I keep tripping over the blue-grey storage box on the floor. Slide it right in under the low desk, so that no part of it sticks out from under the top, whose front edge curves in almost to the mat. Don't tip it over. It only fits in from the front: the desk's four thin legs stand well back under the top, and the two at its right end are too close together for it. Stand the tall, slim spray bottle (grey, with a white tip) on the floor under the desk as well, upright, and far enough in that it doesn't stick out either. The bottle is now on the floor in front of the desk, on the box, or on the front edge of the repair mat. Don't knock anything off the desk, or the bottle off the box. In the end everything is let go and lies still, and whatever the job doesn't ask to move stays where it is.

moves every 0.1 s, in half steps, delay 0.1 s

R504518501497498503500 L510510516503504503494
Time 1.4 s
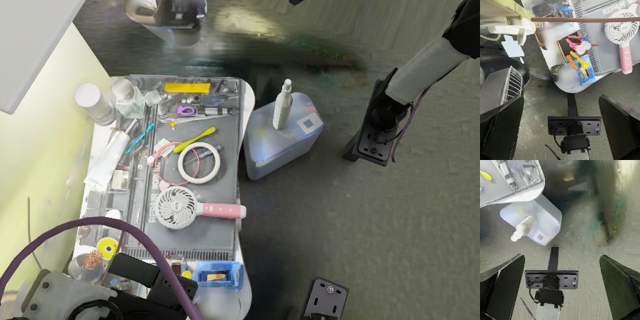C573 R527629370456588518538500592087 L470626236452586517537502593087

R511536502491494504500 L520520532505506505494
R518560500483490508495 L533530552509510510493
R522560497481486517495 L538524563513510520500
R517554494483482523500 L533518562516508525500
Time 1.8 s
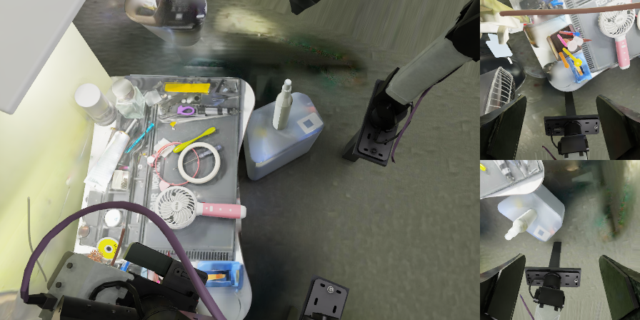C573 R531640371460591510539507592082 L475633243456587522544500590079

R512552491484480527500 L527516561519506526500
R508556492482478527500 L519518563519506526500
R510562491479478526500 L520522567518506524500
R502540491487480524500 L508510550515502521500
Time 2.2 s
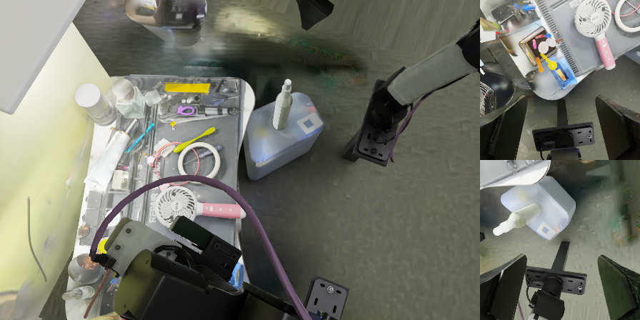C573 R536653371455589497534520592082 L483640252452582531552498586079

R502538489488478526500 L508508550518500522500
R505544488486478526500 L511512553520500524500
R516560488481480525500 L525522562520504524500
R509542487485482522500 L514508548519502520500
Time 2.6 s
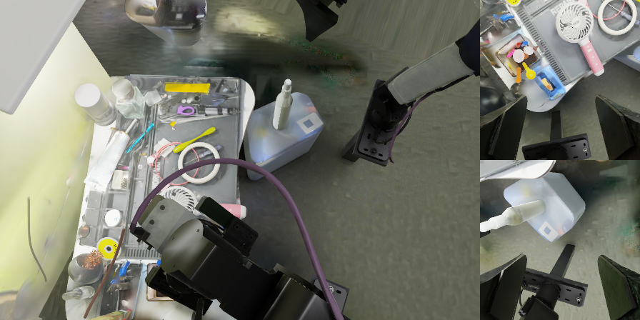C573 R539662371451586488528529592082 L487646259449578537556497583079

R507544488485482524500 L508504550522500522500
R507552488481482523500 L509510553522500523500
R517572486474482521500 L524522564522504523500
R509554486479484517500 L514506550521502520500
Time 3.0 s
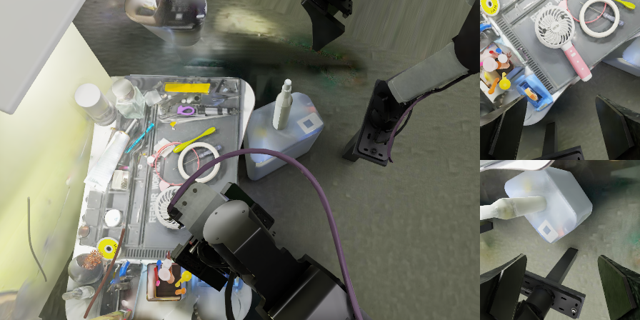C573 R543674371446581477521539590082 L494653269448572546563497577079

R509552486482484521500 L508500550524498521500
R511554485481484523500 L509502555526498523500
R519570483475486523500 L524516564526504523500
R512552483478488520500 L512504551525500519500
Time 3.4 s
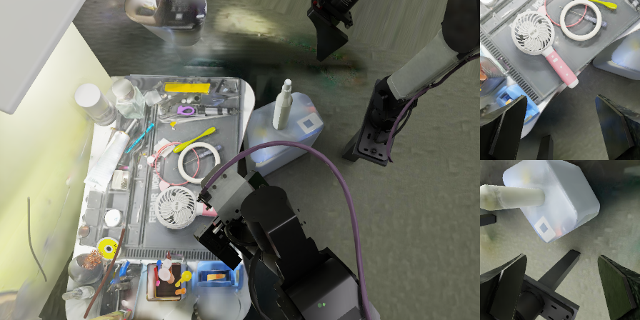C573 R546683371444577469514546588082 L499659275447567552568497574079

R510548481481488523500 L508496550527498518500
R512550483481488525500 L511494555529498520500
R520566479475490524500 L524504564530502522500
R513548478478492520500 L514498550527500516500
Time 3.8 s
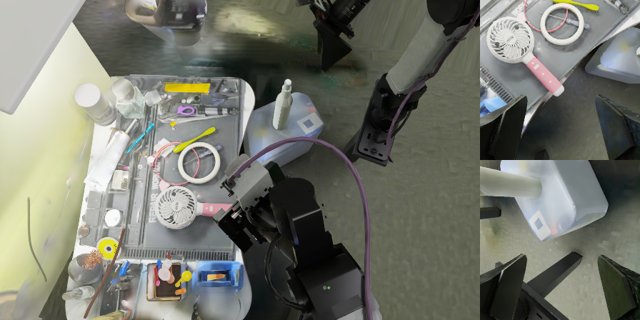C573 R550694370442570459507555583082 L504665282446561559572497569079

R511546479482492521500 L510494549528498516500
R511548479481492523500 L513496554528498516500
R519558475475494523500 L525508560526502514500
R522564470472494521500 L531514562524502515500
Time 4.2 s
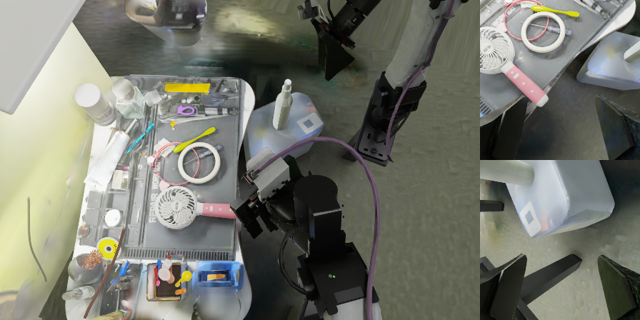C573 R554707369441562449499563578082 L510670290447553566577498564079

R520562471477492522500 L528510563526500514500
R515550476480494521500 L524500558528500512500
R518552479480494521500 L524500558529500511500
R519554483482494521500 L529500561529500511500
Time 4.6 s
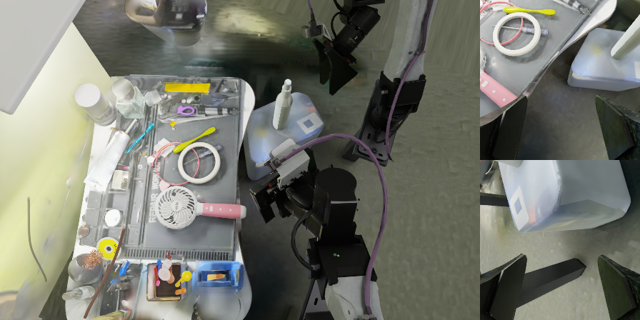C573 R558719365438552441492570571082 L517677297448547572581499559079

R517540484483496516500 L525498552527500510500
R519542475481494515500 L527498553527500510500
R520544473480494513500 L530496557529500511500
R523552468479494513500 L538506563528502512500
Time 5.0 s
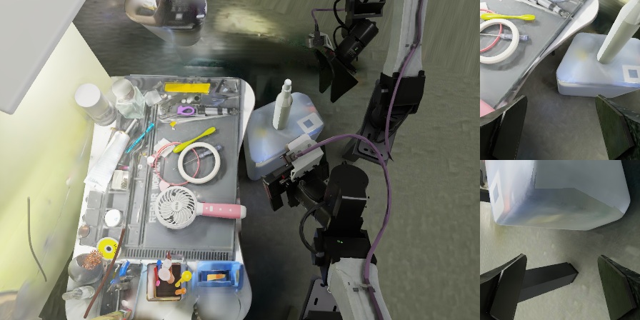C573 R560731365436545438485572568082 L523682305450540577583500555079

R523550459477494514500 L537510559525504510500
R517540461479494513500 L530502557527502510500
R512532462480494511500 L528498555527502510500
R507520461480494509500 L525498554525502508500
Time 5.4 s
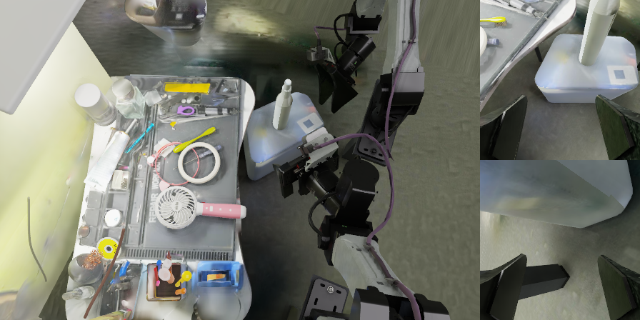C573 R563741362435539435481574564082 L529689311452536580586502551079

R505514460479496507500 L523498554524502507500
R498508459479498507500 L515492556524500507500
R495502460481498505500 L513488561526500504500
R494496465481500505500 L511486561525498502500
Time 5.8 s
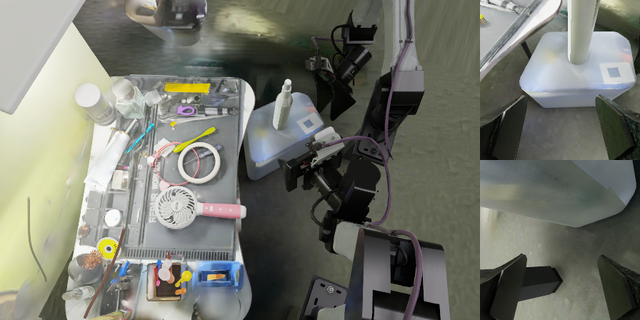C573 R563749358435536433477575562082 L533696317454531583588504548079

R491490469481500505500 L509486555523498503500
R491486471481500505500 L507484548521498501500
R492478473481502505500 L502484541517498502500
R492472473481502505500 L498484535516498500500
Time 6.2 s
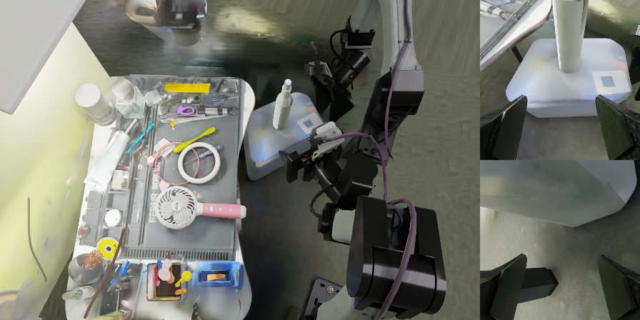C573 R563752358435536433477574563082 L534699322454527584588503547079

R492470475481502505500 L495488532515498501500
R492470475481502505500 L496490528512498499500
R492470475480502503500 L494492528510498500500
R492468475480502503500 L493490530510498500500
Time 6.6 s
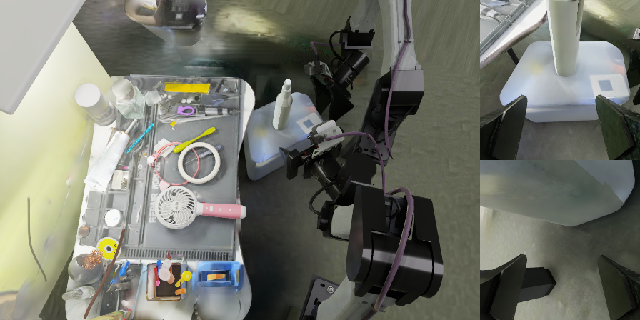C573 R563752358435536433476574563082 L534700324454526585588502547079

R492468475480502503500 L492492529510498500500
R492468475480502503500 L495490524508500500500
R492468475478502503500 L497488521508500500500
R492466475478502503500 L499484521510500498500
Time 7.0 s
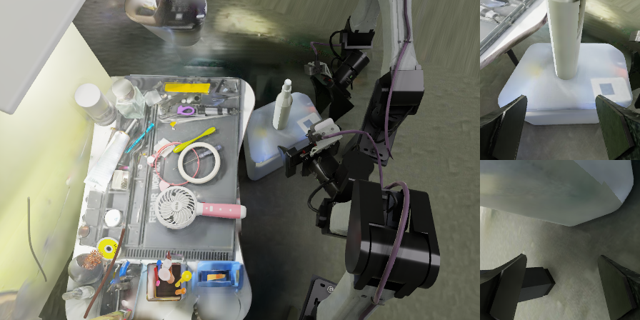C573 R563752358435537433476573564082 L533701325453525585588502548079

R492466475478502503500 L498486519510500498500
R492466473478502503500 L498486519508500498500
R492466473478502503500 L498486519508500498500
R492466473478502503500 L500488516508500498500
R492466473478502503500 L500488516508500498500
R492466475478502503500 L500488516508500498500
R492466475478504503500 L500488516508500498500
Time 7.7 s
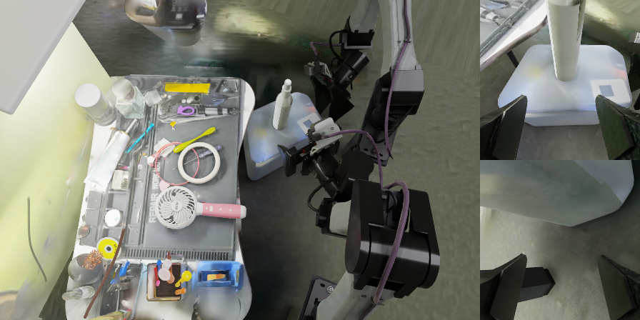C573 R563753358436536433476574563082 L533701325453525585588502548079

R495466479480504503500 L500488516508500498500
R495466481480504503500 L499488515506500499500
R495466481480504503500 L498492511
R495466481480504503500 L499496506
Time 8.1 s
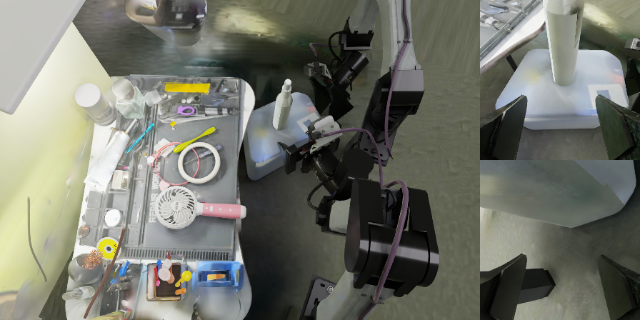C573 R562753358435536433476574563082 L533699327453523585588500548079

R495466481480504501500
R495466481480504501500
R495466481480504501500
R495466481480502501500
R495466481480502501500
R498468482482502500500
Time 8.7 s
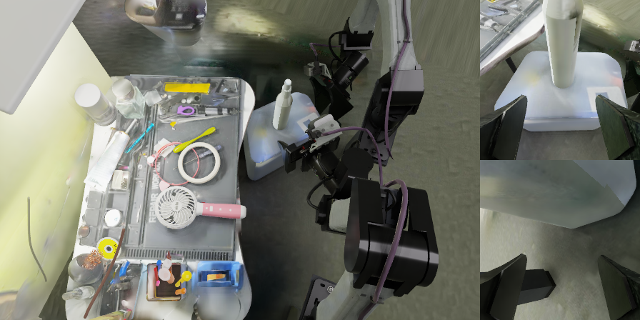C573 R562752357435535433476574562082 L533699327453523585588500548079

R498470482482502500500
R498470482484502500500
R498472482484502500500
R498472482484502500500
R498472482484502500500
R498472484484502500500
R498472484484502500500
R498474484484502502500
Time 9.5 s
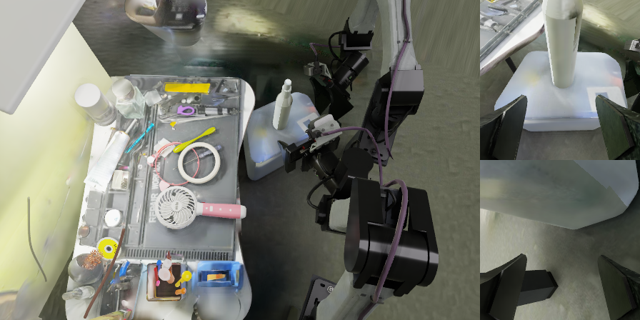C573 R562751357435534432476575562082 L533699327453523585588500548079

R499476486486502501500
R499478486486502501500
R499478488488502501500
R497478488488502501500
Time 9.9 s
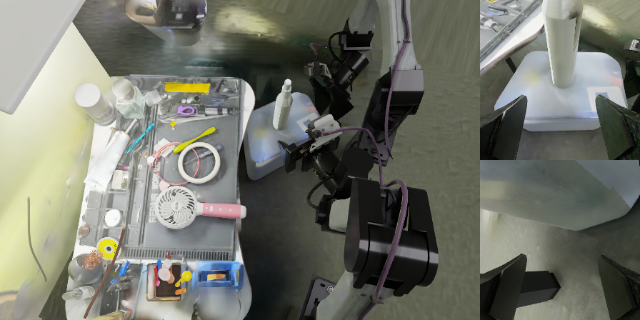C573 R562751357435533432476576560082 L533699327453523585588500548079

R498480490488502501500
R500480490488502501500
R500480490488500501500
R500480490490500500500
R500480490490500500500
R500480490490500500500
R500480490490500500500
R500480490490500500500
R500480490490502500500 L495510514500496500500
R500482492490500500500 L491520529500492500500
R500486492492500500500 L482528543500486500500
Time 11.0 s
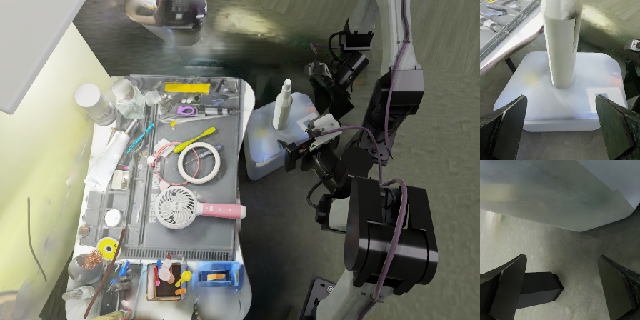C573 R562750356434531431476577559082 L533700330453523585587500549079

R499490494 L475528543500484500500
R499492496 L476522528500484500500
R499494496 L474520519498484500500
R499494496 L474518512496484501500
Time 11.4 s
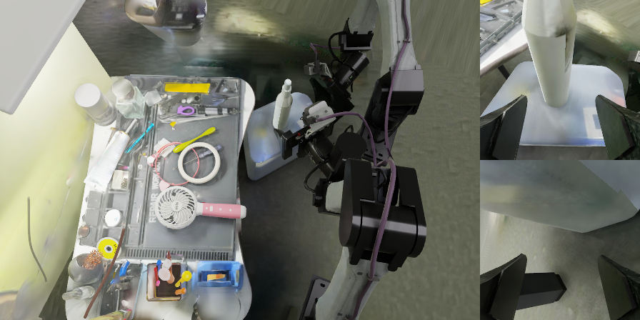C573 R562749356434531431476578558082 L531703337449521584585499552079

R499494496 L476516512496484501500
R499494496 L477518508494486499500
R500494498 L483520498492488500500
R499494496 L483520496492488500500
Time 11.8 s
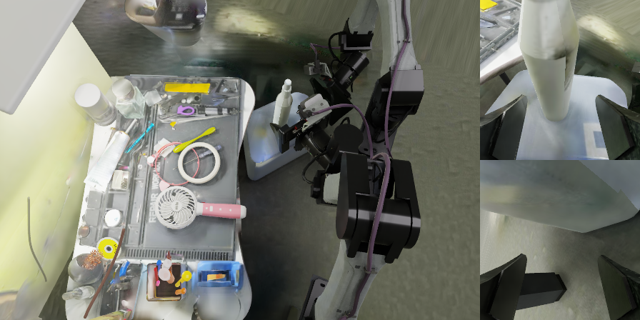C573 R562749355434531431476578558082 L529703342446519582583498556079

R500496498 L483520496492488500500
R500496498 L481520498494488499500
R500496498 L480520501494488499500
L483518496493490498500
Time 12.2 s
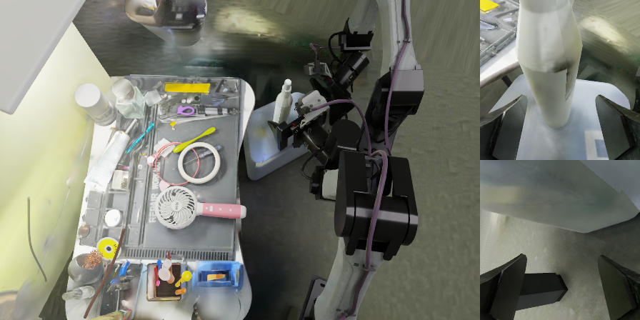C573 R562749355434530431476578557082 L527703343444519580582499558079

L488518493491490498500
L491516488492492500500
L493514489494492499500
L493512489494494499500
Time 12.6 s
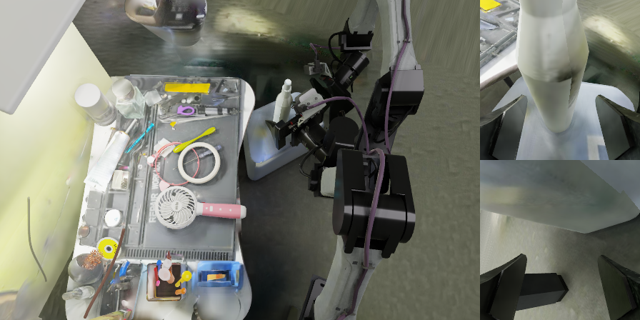C573 R562748355434530431476579557082 L526704344442520579581499559079

L493512489494494499500
L495512489494494499500
L493512489496494499500
L493512489496494499500
L495512489496494499500
L496512491496494499500
L495512489496494499500
L495512489496494499500
L493512489496494499500
L493512489496494499460
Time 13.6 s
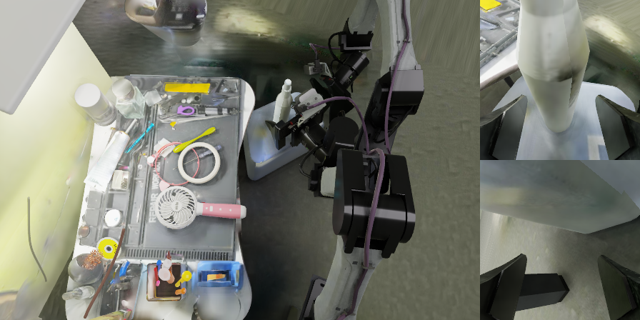C573 R562748355434529431476579556082 L526704344442520579581499559079

L493512489496494499460
L493512489496494499461
L496512491496494499484
L496512491496494499489
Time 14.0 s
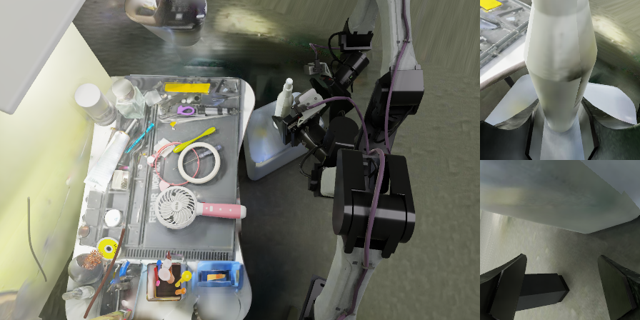C573 R562748355434529431476579556082 L526704344442520579580499560036

L496512491494496499489
L496512491494496499489
L498512492494496501490
L498512492494496501490
L498512492494498501490
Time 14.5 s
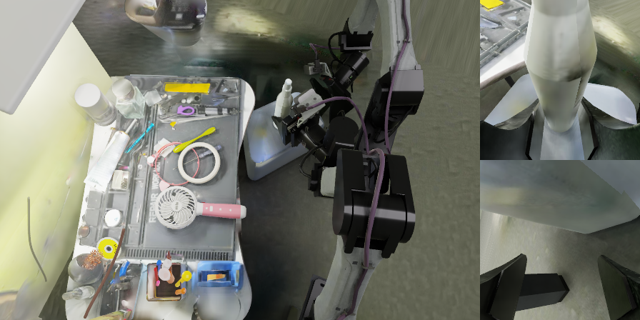C573 R562748355434529431476579556082 L526704343441520578580498560036

L498512492494498501490
L498512492494498501490
L498512492494498501490
L498512492494498501490
L498512492494498501490
L498512492494498501490
L498512492494498501490
L498510492494498499490
L501510494
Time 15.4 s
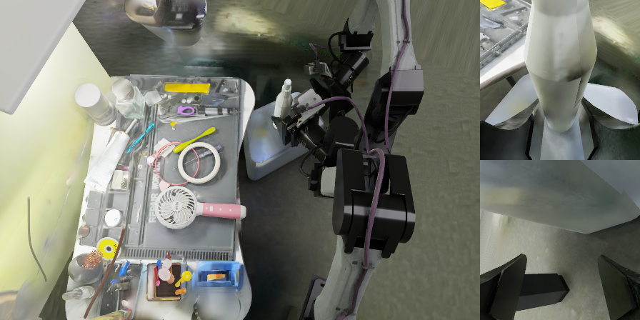C573 R562748355434529431476579556082 L525704343441520578579499561036

L501510494
L501510494
L502510493
L501492494
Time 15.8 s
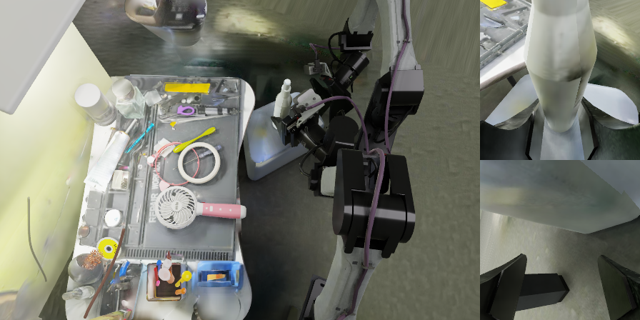C573 R562748355434529431476579556082 L525704343440520577579498562036

L502472493
L502456493
L501440496
L501434498
L503426503508502500490
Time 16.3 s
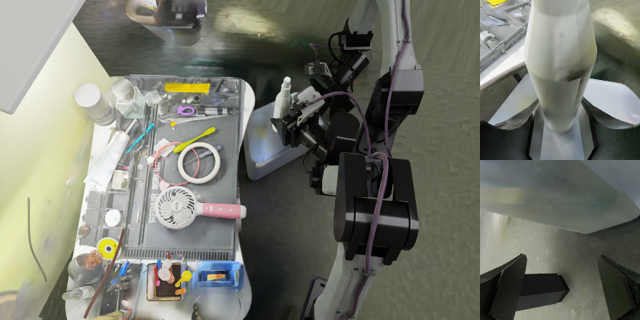C573 R562748355434529431476579556082 L525704341440527575579504562036

L504430507514502499490
L504436509516502498490
L504442509516502498490
L504440509516502498490
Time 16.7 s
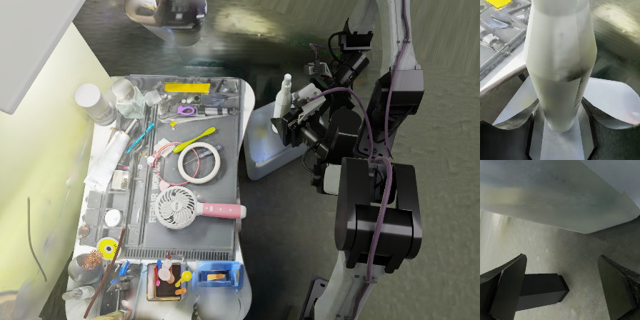C573 R562748355434529431476579556082 L525702341440528575579506561036

L505438511518502498490
L505436513520502497490
L505436513520502497490
L505436513522502497490
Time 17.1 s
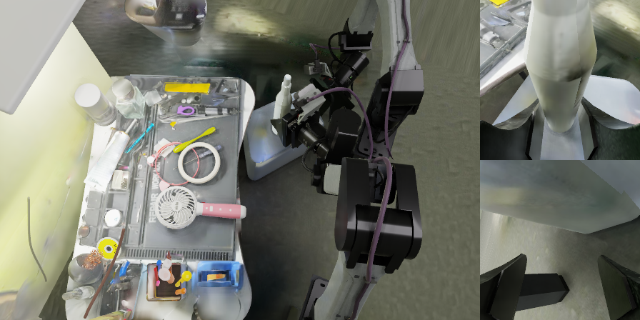C573 R562748355434529431476579556082 L525703340440529574579507561036

L503434514522502497490
L504434516522502497490
L506434515522502497490
L503434514522502497490
L503434514522502497490
L500500500500500500490
hold
L500496502
L501488506
L501492504
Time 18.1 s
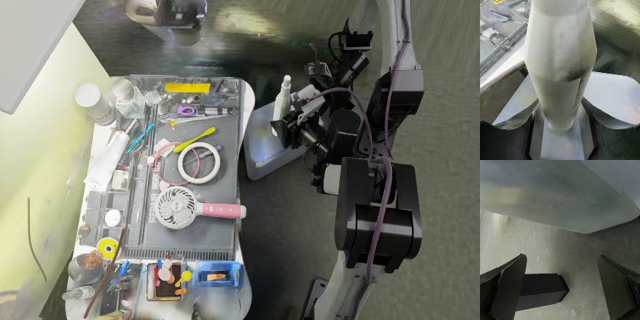C573 R562748355434529431476579556082 L525704340439530574579508561036

L500498502502500500490
L500500500
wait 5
L500476500508500500490
L500452500516500498490
L499424494522500499490
L497396488529500499490
L498386492531500499490
L499378480531496499490
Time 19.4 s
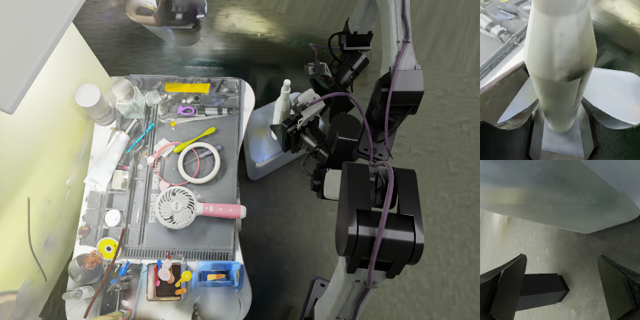C573 R562748355434529431476579556082 L524700336439529574579507562036

L499384461526494498490
L499398443520492499490
R488506495 L508426432516488500490
R479512489 L519456425514484499490
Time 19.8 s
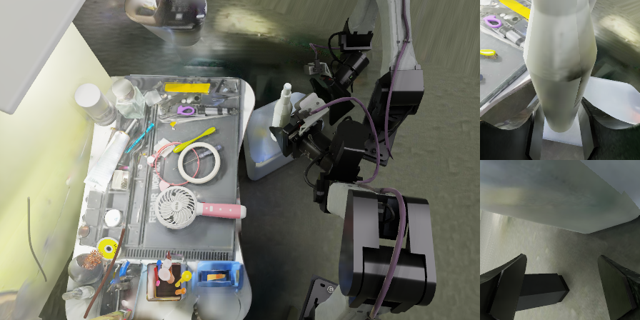C573 R562748355434529430476579556082 L523690330437524574576503565036

R469518483 L523482414510480500490
R474518488 L513484435510482498490
R473516490504506499500 L504488437512478497490
R469514489504506499500 L502496438514476497490
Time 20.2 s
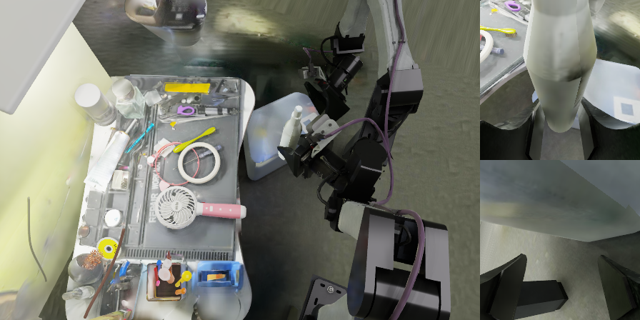C573 R558749353436528428474579555082 L527691319432523569572504569036

R464512486504506499500 L504512423512474499490
R469512491504506499500 L504506441512480499490
R468510493504508499500 L498520447510478500490
R464510494502508500500 L491538447510478498490
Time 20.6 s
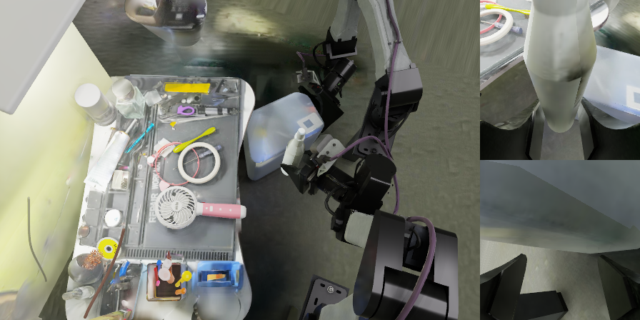C573 R554750350436528428474580555082 L528694310425521563564501577036

R456508490501506498500 L491562436504476499490
R464508494502506500500 L493550446502482501490
R454504490502508500500 L490548451504484501490
R444502491502510500500 L486550450506484501490
